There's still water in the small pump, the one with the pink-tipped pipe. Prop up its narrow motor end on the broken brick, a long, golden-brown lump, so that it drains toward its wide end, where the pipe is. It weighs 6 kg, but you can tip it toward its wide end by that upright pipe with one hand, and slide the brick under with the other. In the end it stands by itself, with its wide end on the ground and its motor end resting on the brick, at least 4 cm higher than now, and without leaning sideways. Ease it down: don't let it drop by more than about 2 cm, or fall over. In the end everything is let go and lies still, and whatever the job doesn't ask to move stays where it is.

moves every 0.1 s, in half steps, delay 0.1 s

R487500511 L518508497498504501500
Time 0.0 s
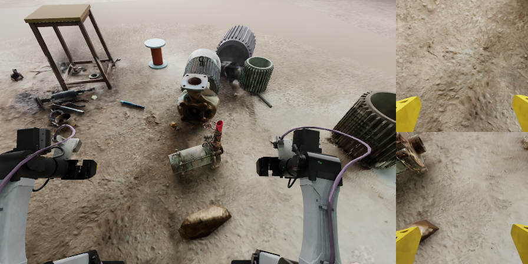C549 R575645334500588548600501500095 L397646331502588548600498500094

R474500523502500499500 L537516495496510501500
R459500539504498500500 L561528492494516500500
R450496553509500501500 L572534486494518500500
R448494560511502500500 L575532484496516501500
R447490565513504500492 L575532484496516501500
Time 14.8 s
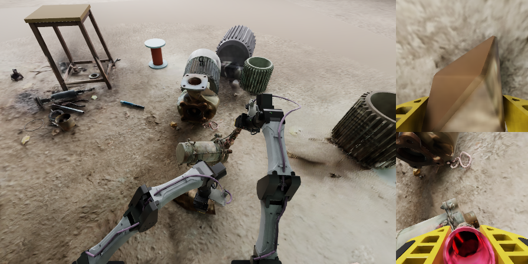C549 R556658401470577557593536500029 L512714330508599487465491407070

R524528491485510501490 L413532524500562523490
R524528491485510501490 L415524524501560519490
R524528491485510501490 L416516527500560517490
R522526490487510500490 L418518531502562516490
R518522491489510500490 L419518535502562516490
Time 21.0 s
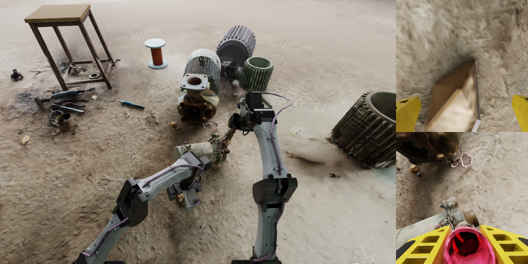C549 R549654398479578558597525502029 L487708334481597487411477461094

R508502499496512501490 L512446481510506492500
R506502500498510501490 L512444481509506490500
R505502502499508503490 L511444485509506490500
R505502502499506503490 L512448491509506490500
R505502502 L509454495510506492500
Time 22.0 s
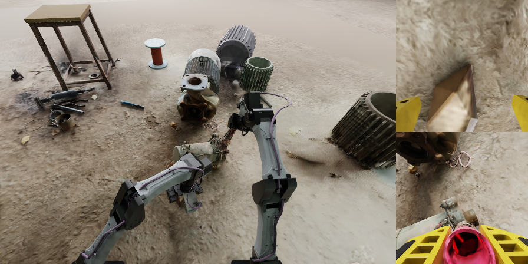C549 R548654398481579558597524499029 L488702330482598488410479462094

R503502503 L501490502
R505502502
R503502503 L500502504
R503502503 L499502503
R505502502
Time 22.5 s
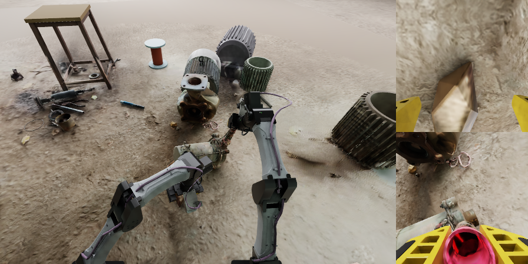C549 R548654398481579558597524499029 L488700330484598491409481462094

R505502502
R503502503
R503502503499504503527
R505502502499504503527
R503502503500502500524
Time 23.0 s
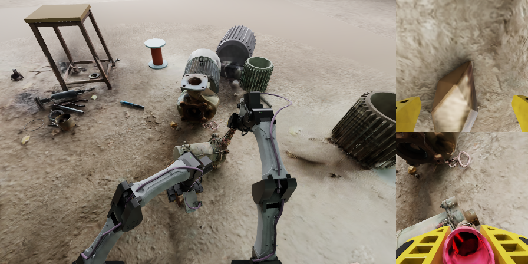C549 R549655397482580557596526494042 L488700330484598491409481463094

R499486509509488495500
R495472510514484492500
R495472510514484492500
R495472510514484492500
R499470498512486493515
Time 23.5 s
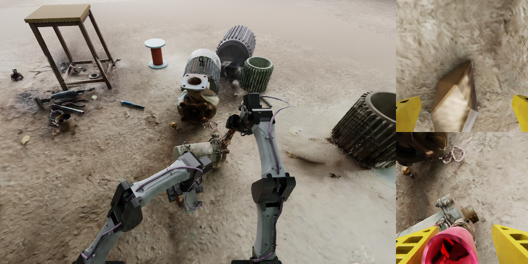C549 R550657397483582555596526490055 L488700330484598491409481463094

R506470487509490496515
R516460462506494498513
R523444436503496501505
R528426421505498502507
R526420411505498502505
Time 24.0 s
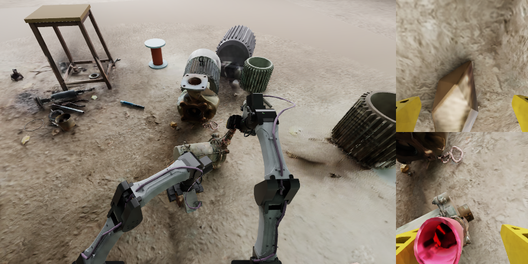C549 R553655394484581556596525492074 L488700331484598491409482463094

R517442425501496502505
R506466447498494501500
R499488462496494501500
R496494467494494500500
R497492469496494501500
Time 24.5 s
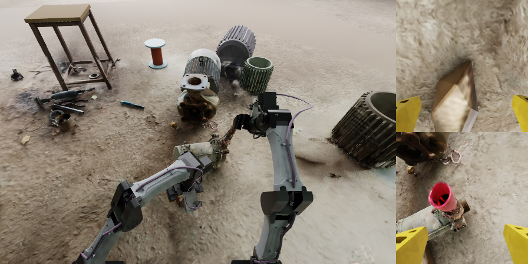C549 R557646385484580558596526491079 L488700331484598491409482463094

R496486474
R496484478
R495484476
R495484476
R494484479
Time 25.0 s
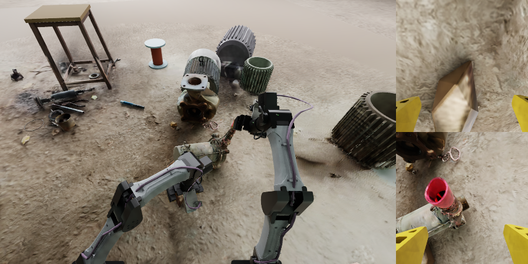C549 R557646384483581557596526491079 L488700331484598491409482463094

R496486482
R496492489
R498502494
R499506498
R500506500
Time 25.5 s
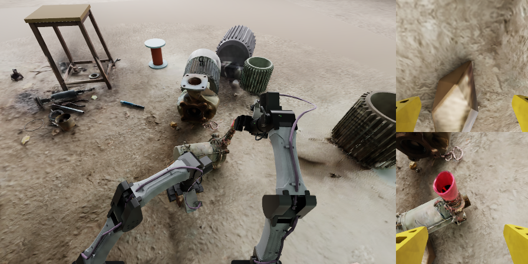C549 R557644382482580557596527494079 L488700331484598491409482463094

hold
hold
hold
hold
hold
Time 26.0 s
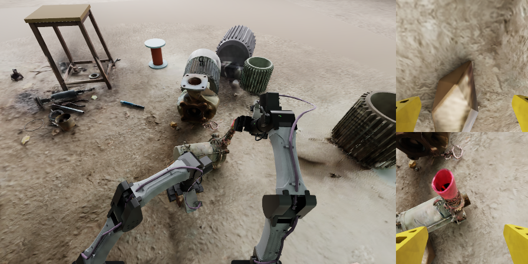C549 R557644381482580557596527494079 L488700331484598491409482463094

hold
hold
hold
hold
hold
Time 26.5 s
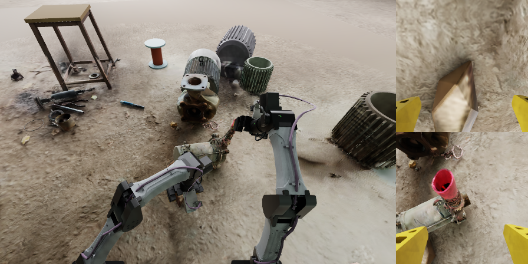C549 R557644381482580557596527494079 L488700331484598491409482463094

hold
hold
hold
hold
hold
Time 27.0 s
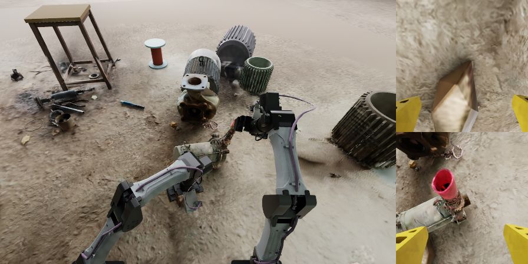C549 R557644381482580557596527494079 L488700331484598491409482463094

done
